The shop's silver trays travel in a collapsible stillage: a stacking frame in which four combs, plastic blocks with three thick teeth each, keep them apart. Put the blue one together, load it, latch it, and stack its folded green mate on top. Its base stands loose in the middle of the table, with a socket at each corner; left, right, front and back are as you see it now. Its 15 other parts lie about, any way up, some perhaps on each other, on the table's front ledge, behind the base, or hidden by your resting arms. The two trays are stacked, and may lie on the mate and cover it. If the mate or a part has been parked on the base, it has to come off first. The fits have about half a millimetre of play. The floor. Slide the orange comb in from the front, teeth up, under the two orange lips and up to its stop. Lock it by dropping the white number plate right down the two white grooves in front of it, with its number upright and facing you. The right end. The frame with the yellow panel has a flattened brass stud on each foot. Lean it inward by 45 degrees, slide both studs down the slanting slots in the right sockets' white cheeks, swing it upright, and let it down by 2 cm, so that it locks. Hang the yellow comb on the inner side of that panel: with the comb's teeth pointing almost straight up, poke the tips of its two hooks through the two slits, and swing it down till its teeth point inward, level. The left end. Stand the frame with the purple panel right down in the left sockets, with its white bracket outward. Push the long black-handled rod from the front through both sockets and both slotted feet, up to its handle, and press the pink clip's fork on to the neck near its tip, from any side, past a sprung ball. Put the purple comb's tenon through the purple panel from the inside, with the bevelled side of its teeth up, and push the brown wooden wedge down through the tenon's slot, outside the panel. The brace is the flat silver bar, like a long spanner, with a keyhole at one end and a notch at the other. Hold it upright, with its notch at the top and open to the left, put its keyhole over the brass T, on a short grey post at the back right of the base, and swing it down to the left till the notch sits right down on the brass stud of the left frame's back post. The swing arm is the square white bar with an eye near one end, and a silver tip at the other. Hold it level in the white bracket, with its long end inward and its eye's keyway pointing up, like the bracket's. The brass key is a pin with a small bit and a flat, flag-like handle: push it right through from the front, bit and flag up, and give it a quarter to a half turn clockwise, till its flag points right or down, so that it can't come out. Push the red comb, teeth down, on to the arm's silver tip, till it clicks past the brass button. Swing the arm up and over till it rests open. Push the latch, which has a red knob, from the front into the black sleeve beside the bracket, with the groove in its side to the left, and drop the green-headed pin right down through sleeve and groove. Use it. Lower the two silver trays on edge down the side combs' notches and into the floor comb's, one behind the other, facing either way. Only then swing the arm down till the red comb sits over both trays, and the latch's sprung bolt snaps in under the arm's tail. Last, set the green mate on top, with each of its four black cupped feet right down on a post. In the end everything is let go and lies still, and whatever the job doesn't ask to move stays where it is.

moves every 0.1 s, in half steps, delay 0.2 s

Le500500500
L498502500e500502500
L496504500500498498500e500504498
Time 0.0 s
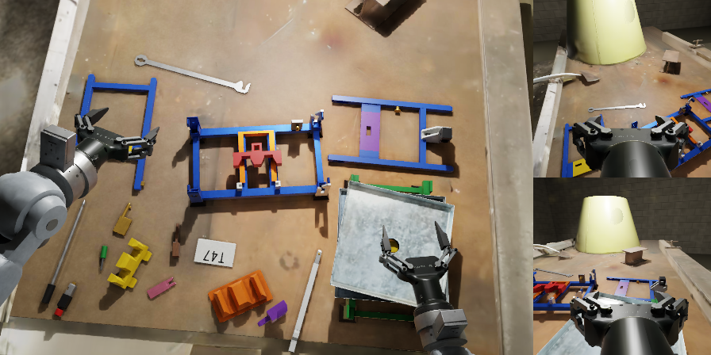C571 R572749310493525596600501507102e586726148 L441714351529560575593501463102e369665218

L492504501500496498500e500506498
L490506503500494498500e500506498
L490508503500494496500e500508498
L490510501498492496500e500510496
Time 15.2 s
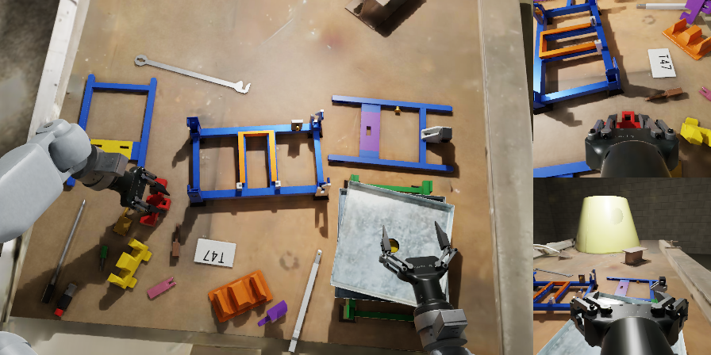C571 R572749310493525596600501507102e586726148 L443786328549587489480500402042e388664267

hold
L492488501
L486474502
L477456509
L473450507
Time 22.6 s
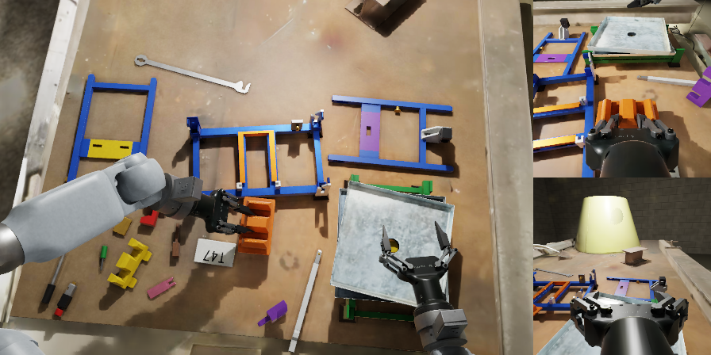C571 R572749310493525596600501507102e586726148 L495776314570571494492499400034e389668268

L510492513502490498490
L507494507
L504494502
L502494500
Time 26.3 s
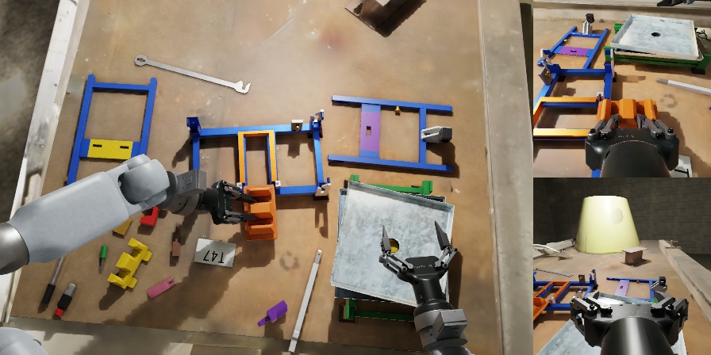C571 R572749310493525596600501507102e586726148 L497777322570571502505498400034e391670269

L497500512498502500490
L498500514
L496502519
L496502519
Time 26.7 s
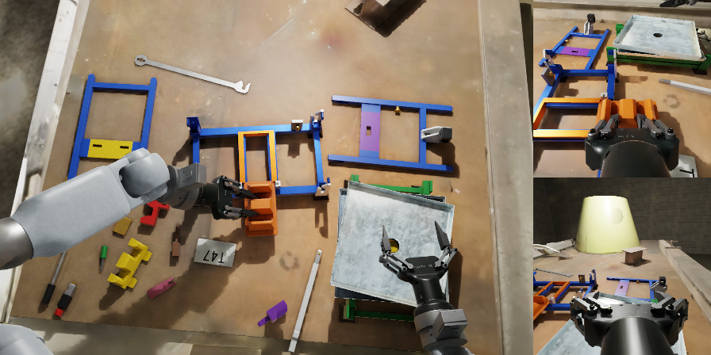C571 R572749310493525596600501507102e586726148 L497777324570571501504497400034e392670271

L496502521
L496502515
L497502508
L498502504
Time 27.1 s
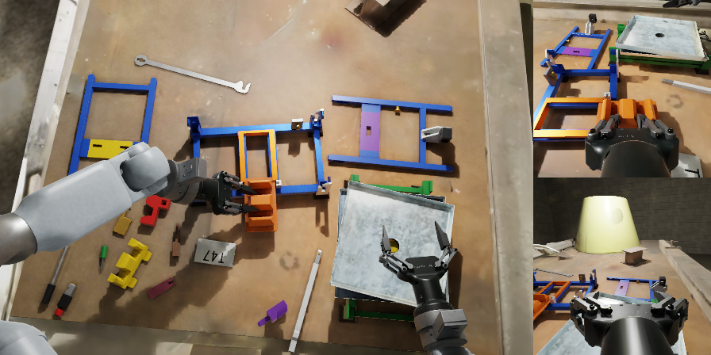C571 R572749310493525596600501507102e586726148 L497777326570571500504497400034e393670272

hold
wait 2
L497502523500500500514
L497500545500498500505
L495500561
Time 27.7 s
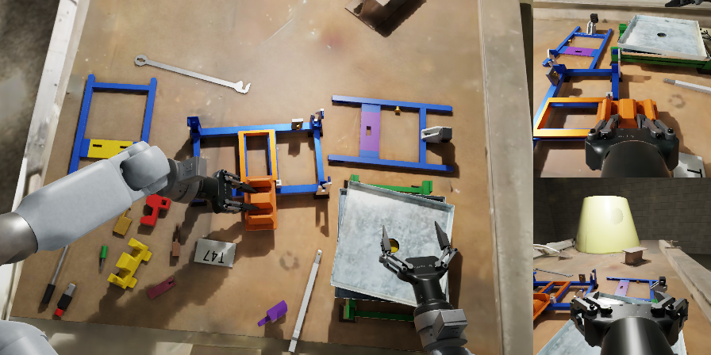C571 R572749310493525596600501507102e586726148 L496777328570571501504497400034e394671273

L493500559
L493502559
L493502559
L492502555
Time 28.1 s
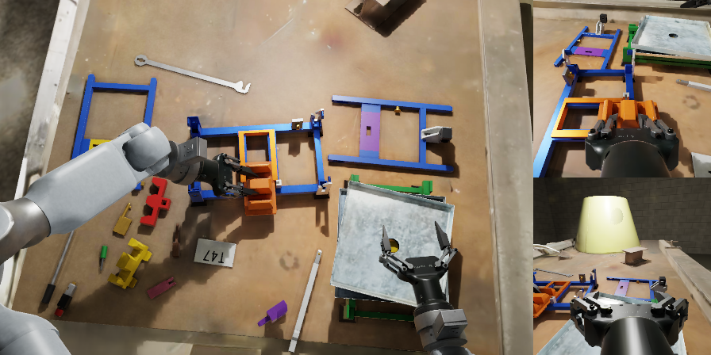C571 R572749310493525596600501507102e586726148 L496777338570571501504497400039e399672277

L493502547
L494502537
L495500523
L496500517
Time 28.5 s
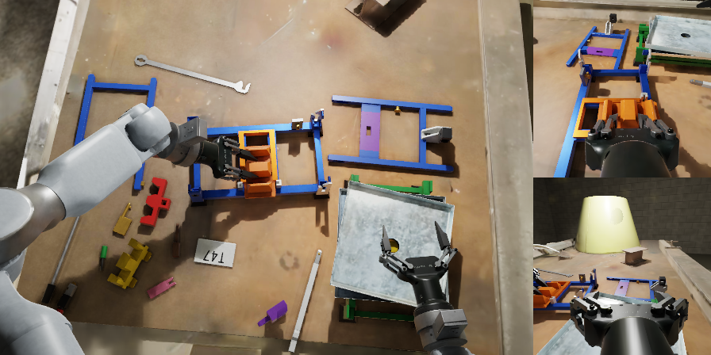C571 R572749310493525596600501507102e586726148 L496777347570571501505497400039e404673281

L498500516
L498500518
L496500517
L498500514
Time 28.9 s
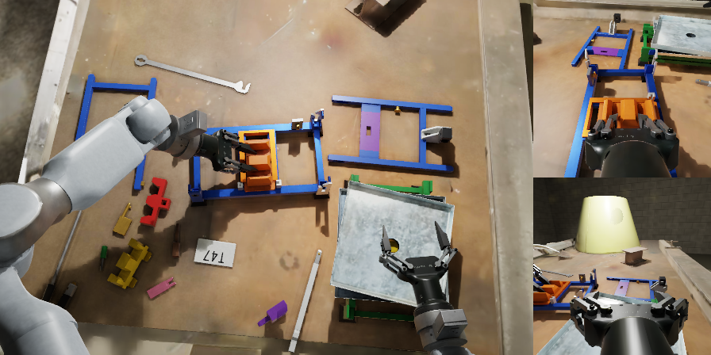C571 R572749310493525596600501507102e586726148 L496777351570571502505497400039e407674283

L498500516
L498500514
L497502508
hold
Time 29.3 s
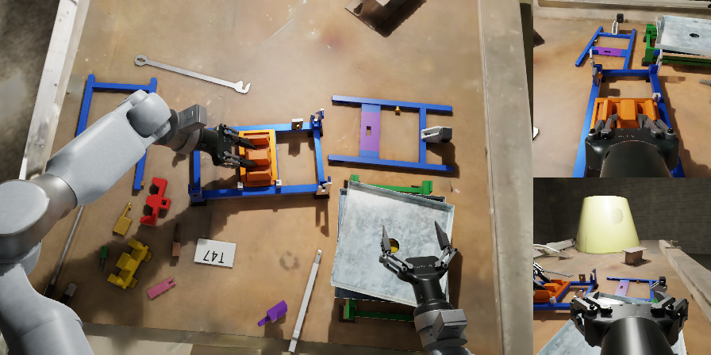C571 R572749310493525596600501507102e586726148 L495777354570571502505497400039e409675285

hold
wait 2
L498500502500500500508
L498500500500500500508
L500500500500500500506
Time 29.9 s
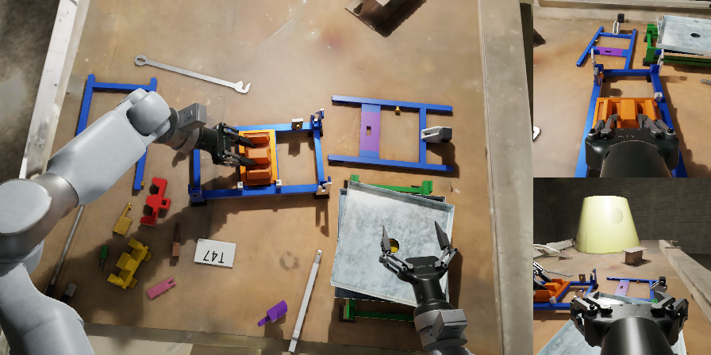C571 R572749310493525596600501507102e586726148 L495777355570571502505497400039e409675285

hold
hold
hold
hold
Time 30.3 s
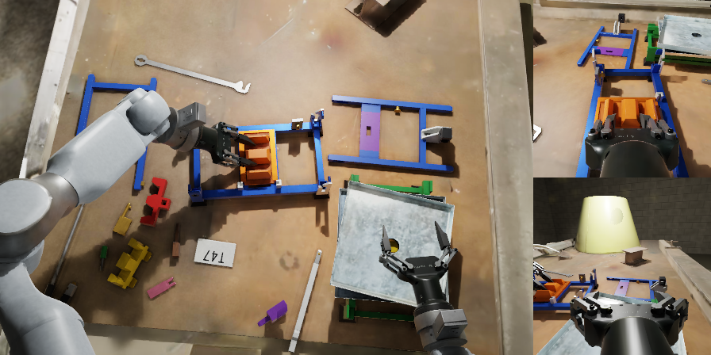C571 R572749310493525596600501507102e586726148 L495778355570571502505498400046e409675285

L490490497
L479478496
L464464500
L460458499
L466468498
L477480497
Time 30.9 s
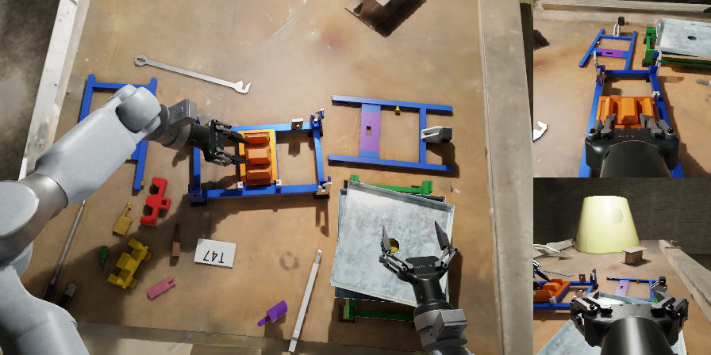C571 R572749310493525596600501507102e586726148 L490772355570571502505497400046e406673283

L489492495
L496496498
hold
hold
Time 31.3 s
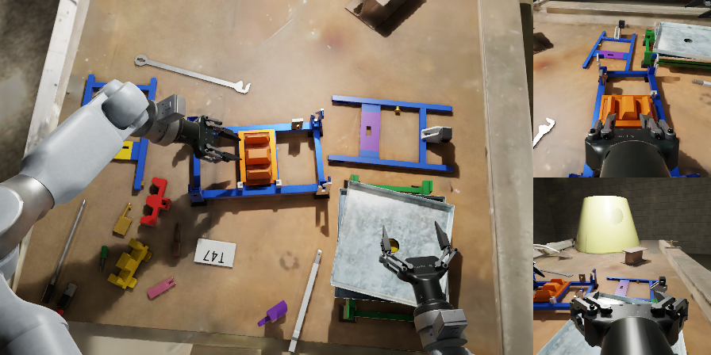C571 R572749310493525596600501507102e586726148 L487769355570571502505498400046e403670281

hold
L498502498
L498502498
hold
R486490500498496504474
R470480497499490510474
R443462496498480516482
R425456495494474521500
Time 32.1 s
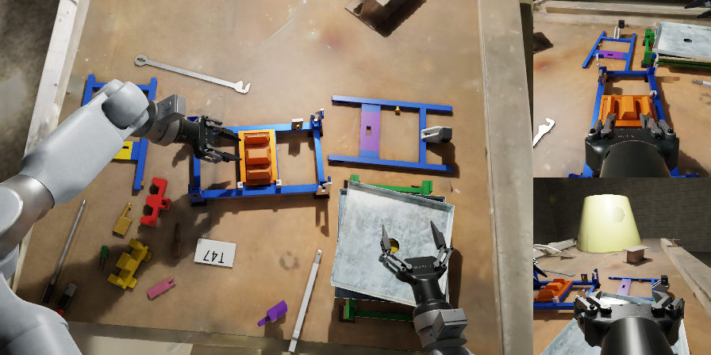C571 R570748310490526596599504510088e587726148 L487769355570571502505498400046e403670281

R409456496494468521500
R397468494492462519500e555512544
R384484491489456513500e572516566
R376494490489450509500
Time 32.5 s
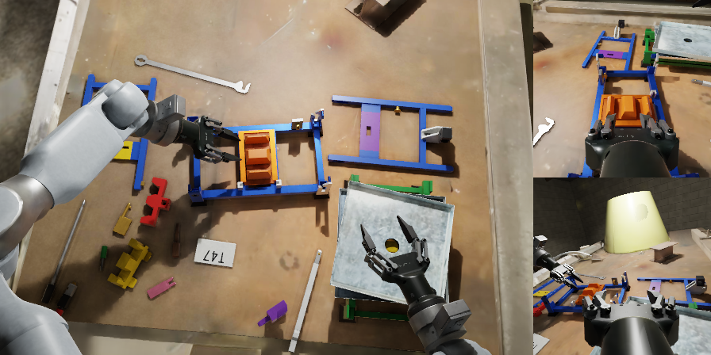C571 R553741308466528590594520529077e592728153 L487769355570571502505497400046e403670281

R376510492488448503500
R380522494491446495500
R382532491495444491500e583504647
R386542493496444486500e575494660
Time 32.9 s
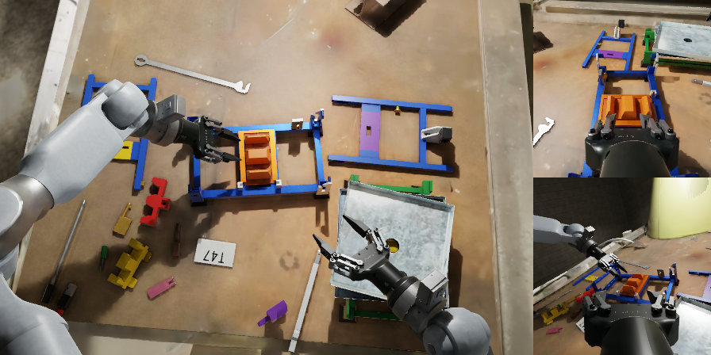C571 R527741305435532569576529558077e605732171 L487769355570571502505497400046e403670281

R392560490501446478500
R395566494507448475500
R396572492507452473500e498492653
R401578495508456469500e483486653
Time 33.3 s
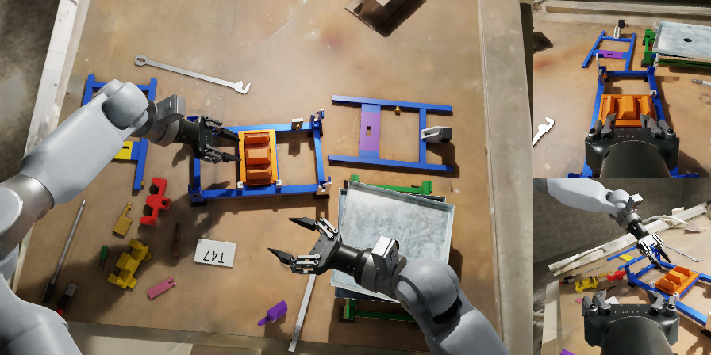C571 R503750302418541539550521584077e616733201 L487769355570571502505497400046e403670281

R413582492510462467500
R421582493508468467500
R437578493507476471500
R449570496505484475500
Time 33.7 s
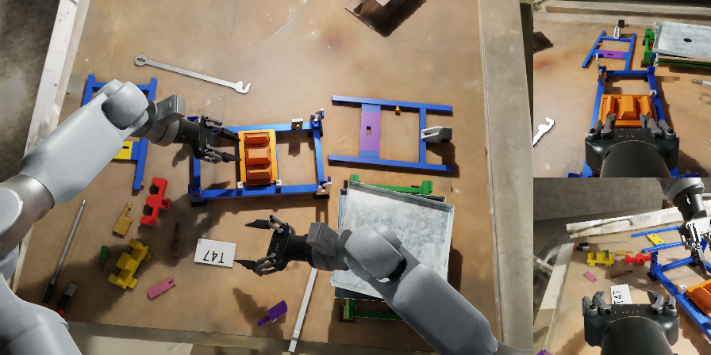C571 R487764301419556519529508595077e612732226 L487769355570571502505497400046e403670281

R467554496502490482500e472488554
R478536499503492488500
R492520503503496494500e490498515
R498508500
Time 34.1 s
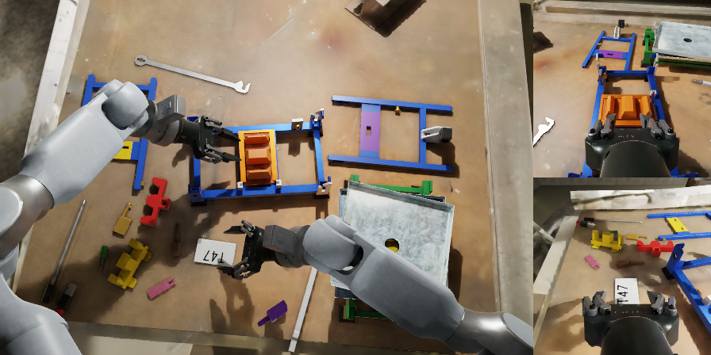C571 R475779300429569511516500599077e604729242 L487769355570571502505497400046e403670281

hold
hold
hold
hold
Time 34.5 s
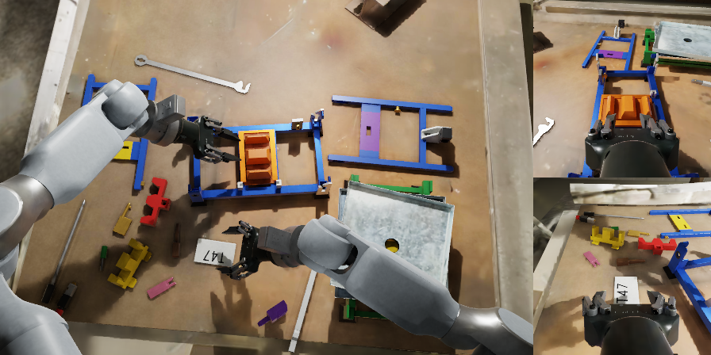C571 R475780300430570511515499599077e603729244 L487769355570571502505497400046e403670281

R490516503
R482528504
R480532502
R488520501
R490516501e496492515
R488514501e496490519
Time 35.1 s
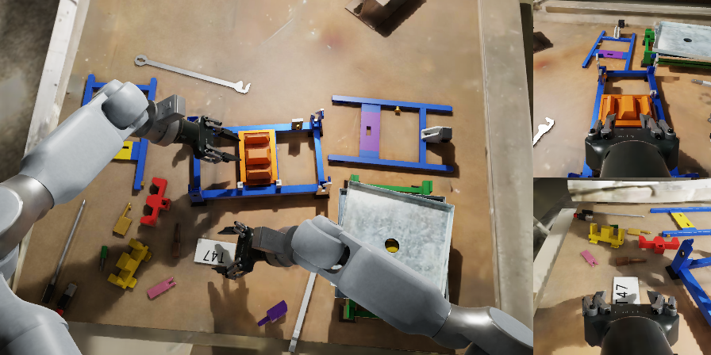C571 R472784300430570511515499599077e600730244 L487769355570571502505497400046e403670281

R490514503
R494508503
R494508503
R490510503
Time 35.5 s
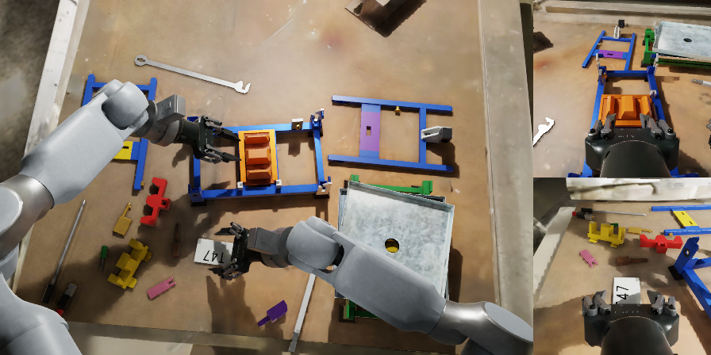C571 R470787300430570511515499599077e599729247 L487769355570571502505497400046e403670281

R488510503e496490519
R492510501e499486522
R498506504
R500504502
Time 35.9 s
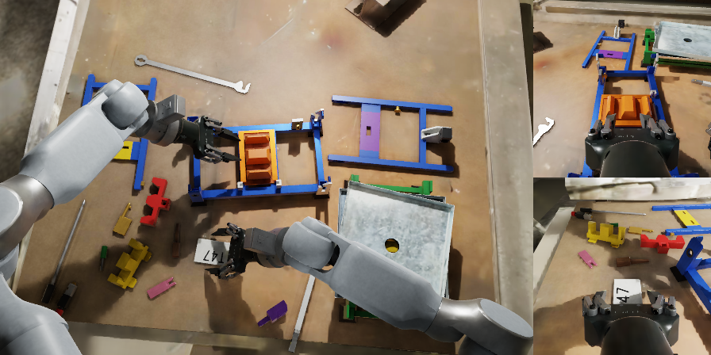C571 R468789301429570511515499599077e598729248 L487769355570571502505497400046e403670281

hold
hold
hold
R500500500500500500460
R500500500500500500460
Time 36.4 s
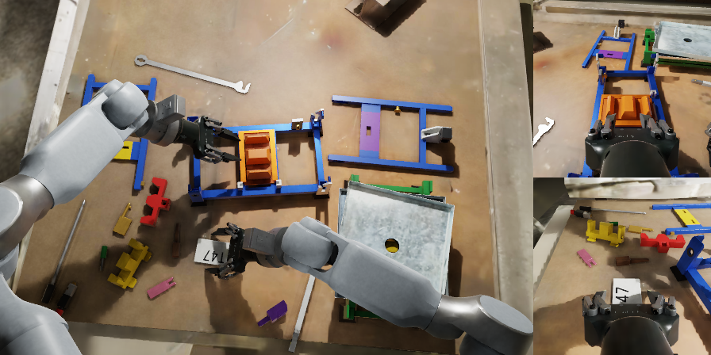C571 R468789301430570511515499599077e598728249 L487769355570571502505497400046e403670281

R502502502500502498460
R504504502500502498460
R504504502500500498460
R504504502500500498460
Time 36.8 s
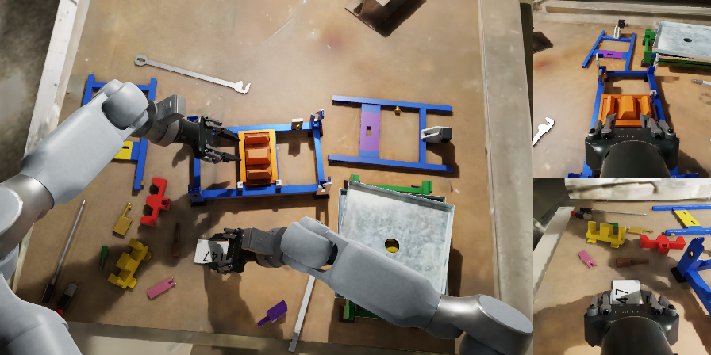C571 R467789301430570511515499599053e598728250 L487769355570571502505497400046e403670281

R504504502
R502504500
R502504500
R504504500
R504504500
R504504500
R504504500
R504504500
R504504500
R502504500
R502504500
R502504500
R502504500
R502488500 L506486495506500499540
R502472500 L511474491514500498540
R502450502500500504490 L520460484520502496540
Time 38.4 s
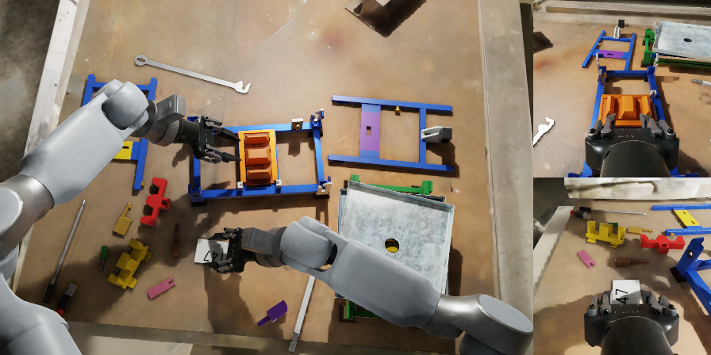C571 R468789301430571511515499599053e598728250 L487768355570571502505498400052e402670281

R496432504501500508490 L527454475523502493525
R507428511500506518490e538480498 L531446474527504493514
R518430514499510528490e554484480 L535444470527504493505
R551428522502514534490 L542426467535504490500
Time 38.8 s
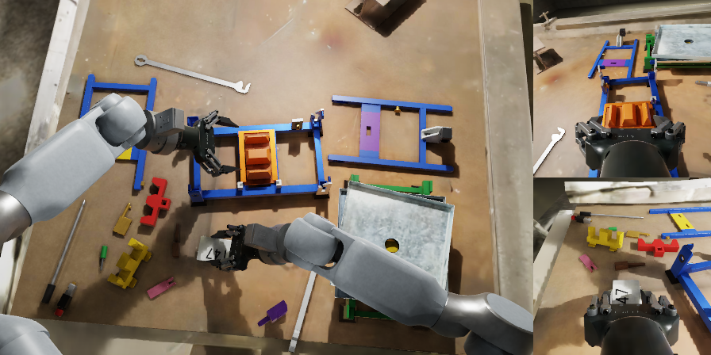C571 R469783301431571511516500599053e600726250 L488762353571569512506511401096e395666275

R565412525503518544490 L548412460543504489500
R586410526505520546490 L553406454545506489500
R595412523509520543490 L557406449543506489500
R601416517511520541490 L551412454541506489500
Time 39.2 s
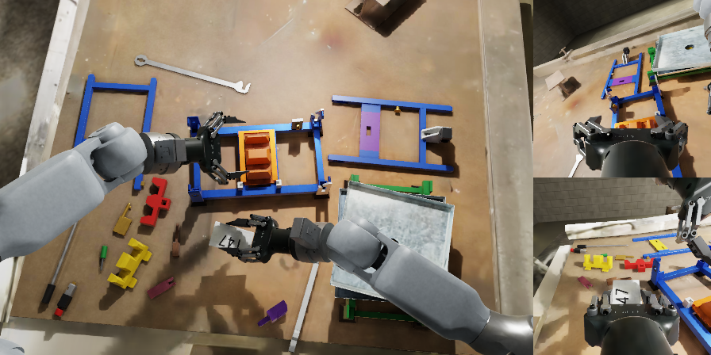C571 R478768306417552519525505597053e614724240 L493749349574560529507537407101e385663264

R602418512513518539490 L547414456541506489500
R604420510514516537490 L544416461541504489500
R604418510516518534490 L544418459539504489500
R602416508520520532490 L542422459539504491500
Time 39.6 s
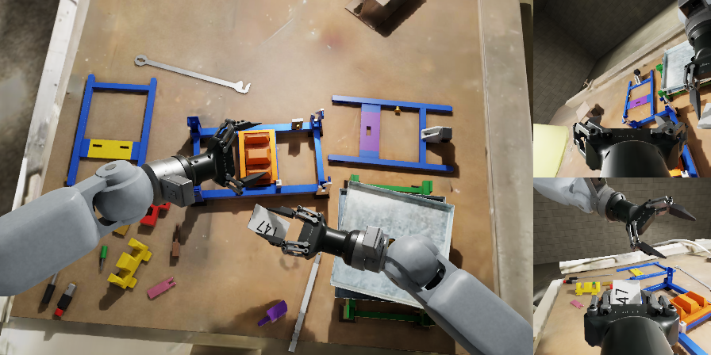C571 R501750310409520536538507592053e630719219 L503729341579541546508567426101e379662253

R597412505522518530490 L540422461539502491500
R587412506521520528490 L538426461537502490500
R578410509523520528490e508490449 L536430462535504492500
R559408509523520524490e497502456 L531436468533502492500
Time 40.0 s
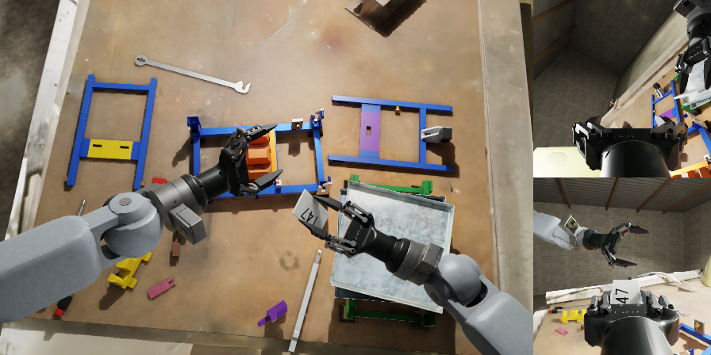C571 R522734313413494549549504587053e637712206 L510712335582521554512586450101e377663248

R550408514523522522490 L531436470531502492500
R532406514522520520490 L531444470530502495500
R520412518520520516490 L529444471529502493500
R506410519522520516490e464546484 L525456475523504493500
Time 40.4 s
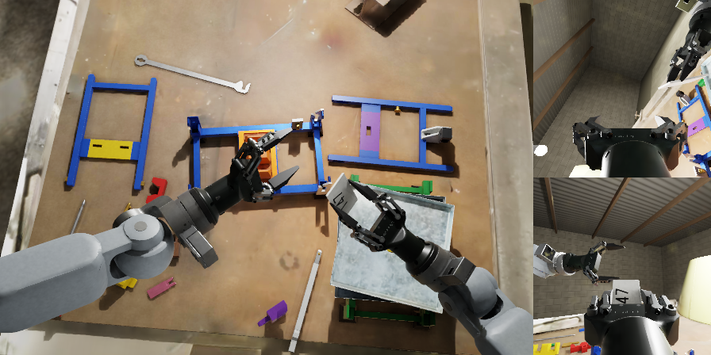C571 R534717316424473560562500579053e637712198 L516699329583502556516595473101e377664248

R498412520522518514490e452560485 L522464479520502496500
R491410527520520514490 L511480491510500499500
R484408532521522512490 L507494493
R470410534523520509490
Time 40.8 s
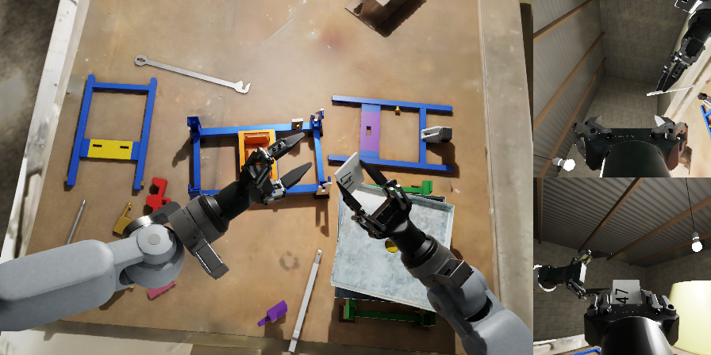C571 R535702321436459565573495568053e630720196 L520690325583490555519598489101e378664251

R464414536521518510490e416572536
R471432528515512508490e427558529
R486448520511510509490
R497470510509506505490
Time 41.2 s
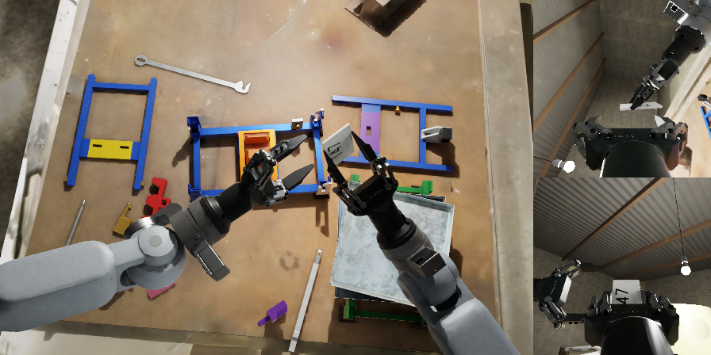C571 R529688328447448567582489557053e618731201 L521690324583490555519598489101e378664251

R500484502
R504490498
R502488496
R502488496
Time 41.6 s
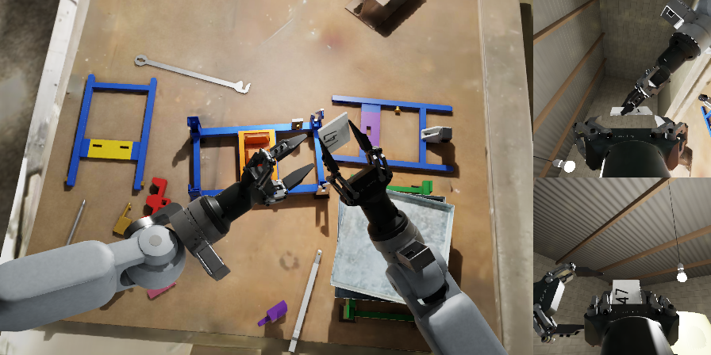C571 R527685331450445567584489553053e613735204 L521689325583490555519598489101e378664251

R502488496
R502488496
R502488496
R502490498
R502492498
R502494500
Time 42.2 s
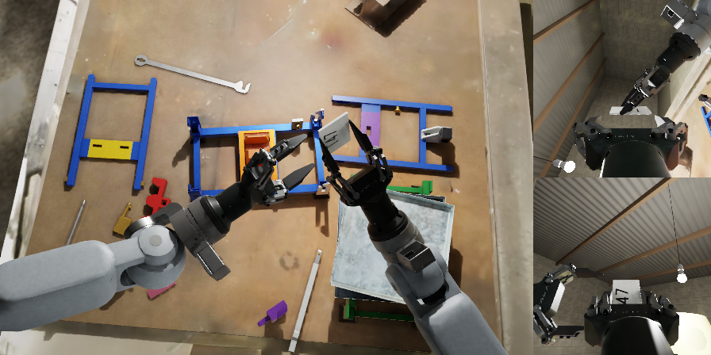C571 R527684331450444567584489553053e613735204 L521689324583490555519598489101e378664251

hold
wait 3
L509504505
L516506512
L516504518
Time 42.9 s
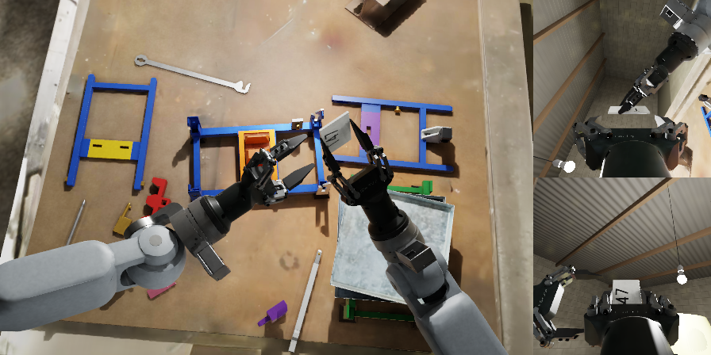C571 R528683330450444566584489553053e613735204 L521689324583490554519598489101e378665252

L516502520
L520500518
L520500518
L516500518
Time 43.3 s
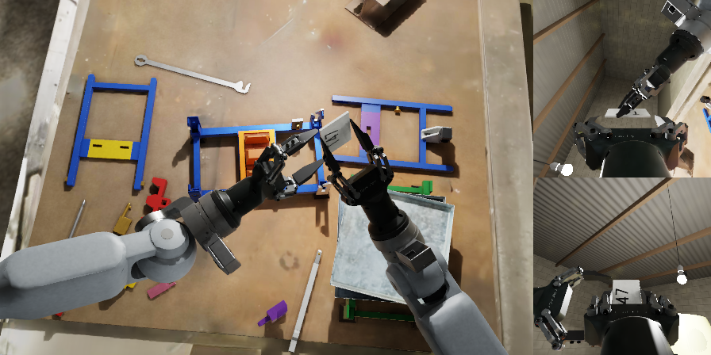C571 R528683330450444566584489553053e613735204 L526689327583490554519598489101e381665257

L514500517
L510500515
L505500509
L503500510
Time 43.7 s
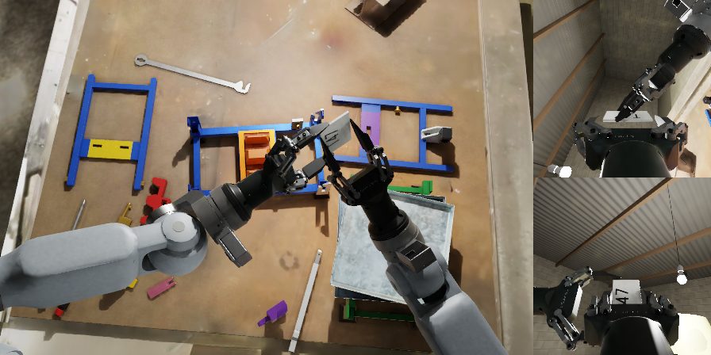C571 R528683330451444566584489553053e613735204 L530689329583490554519598489101e384666262

L507500511
L510500513
L507500511
L503502508
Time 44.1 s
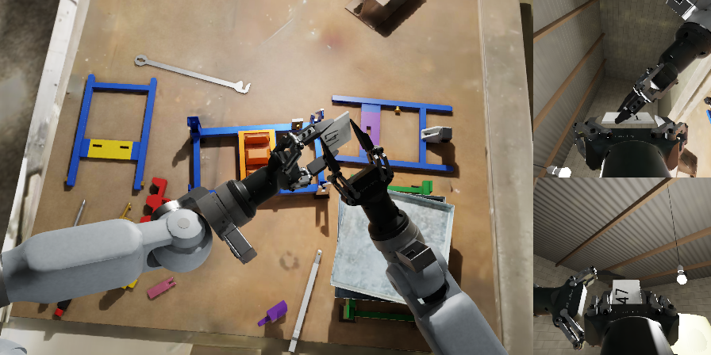C571 R528683330451444566584489553053e613735204 L532689331583490554519598489101e386666264

L499502506
L496502504
L496502504
L498502504
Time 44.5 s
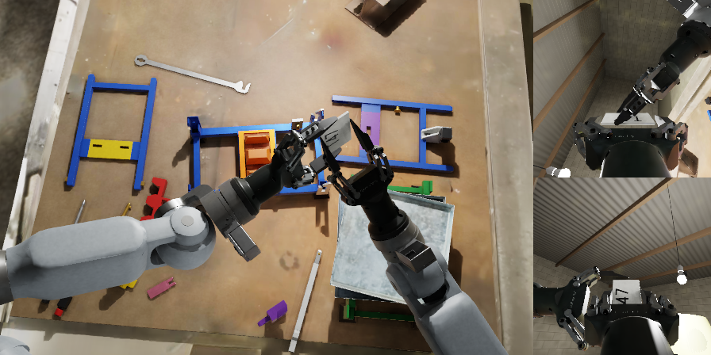C571 R528683330451444566584489553053e613735204 L533689332583490554519598489101e387666265

L498502504
L496502504
L496502504
L496502504
L496502504
L496502504
L496502502
hold
L498500502500500500460
L498500502500500500460
L498500502500500500460
L498504500500500500460
L498504500500500500460
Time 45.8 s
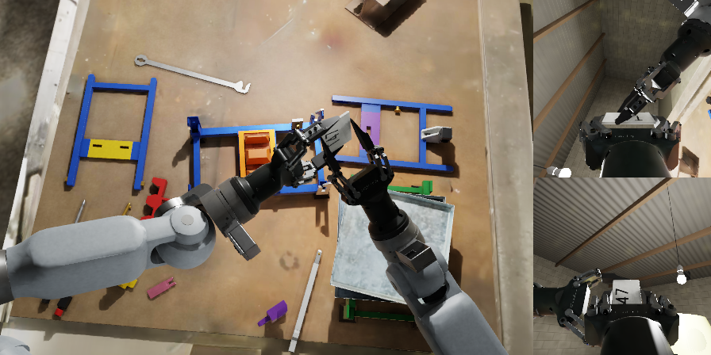C571 R528683331451444566584489553053e613735204 L533688332583490554519598489088e387666265

L498502500500500500460
hold
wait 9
R500500500498500500514
R500500500498500500514
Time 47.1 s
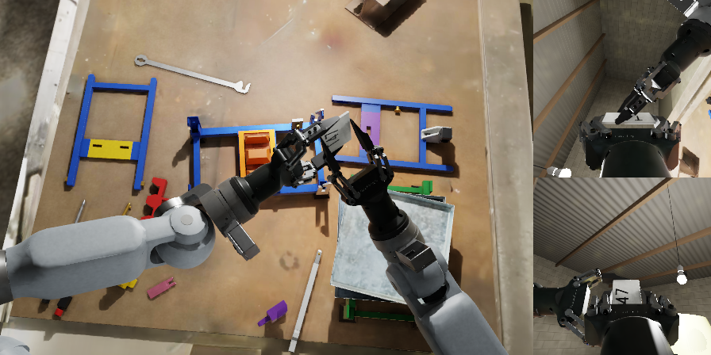C571 R528683331451444566584489553053e613735204 L532688332584489554519598489088e386666265

R500500498500500500512
R502506502
R502506504
R502508504
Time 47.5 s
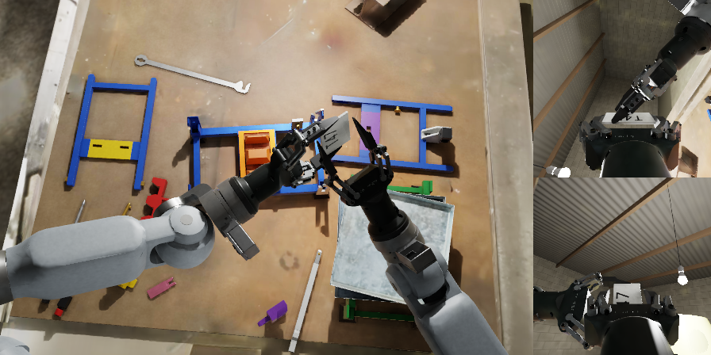C571 R527682330450444566584489554066e613735203 L532689332583490554519598489088e386666265

R502508504
R511518493
R520528480
R530540466
R537544457
R531538468e504492445
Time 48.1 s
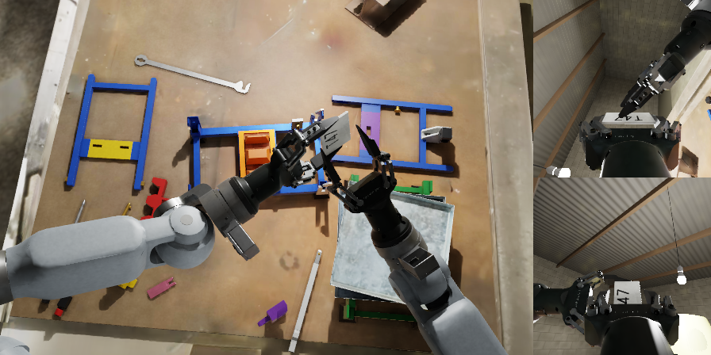C571 R529684328450443566584489554066e614734201 L532689332583490554519598489088e386666265

R522528481e489502457
R515514492
R508508499
R502504504
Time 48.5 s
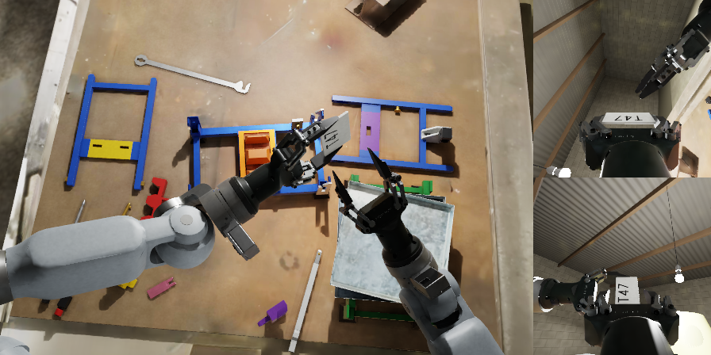C571 R534691320450444566584489554066e615733191 L532689332583490554519598489088e386666265

R502504504
R502504504
R502504504
R502504504
R502504504
R502504504
R502504502
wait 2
L496512500499502506490
L492522503497504512490
L479544506495506525490
L471564507492510535490
